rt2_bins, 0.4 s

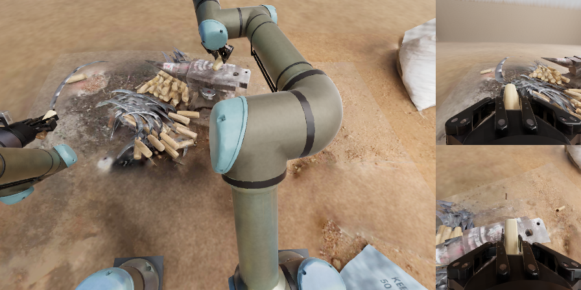R 807 -59 435, 27 -22 -94, -53 -85 4, 33. L 563 613 362, 88 -7 -47, -6 -100 3, 33. Camera 77 -4 957, 50 -4 -87, -4 -100 2

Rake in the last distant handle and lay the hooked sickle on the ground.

0 128 126 128 128 128 127 255 181 190 104 120 131 148 255
